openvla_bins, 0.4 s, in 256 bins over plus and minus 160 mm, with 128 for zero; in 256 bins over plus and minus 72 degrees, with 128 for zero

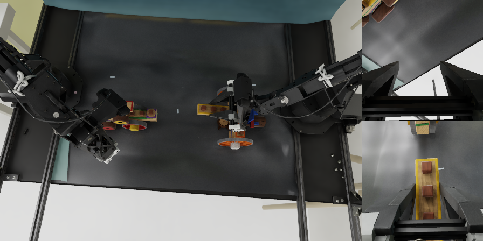R 98 -35 711, -84 13 52, 2 -96 28, 31. L -228 63 645, -2 27 96, 76 63 -17, 55. Camera 811, 1 -27 -96

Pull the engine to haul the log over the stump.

128 128 128 128 128 128 0 132 114 124 128 144 182 216
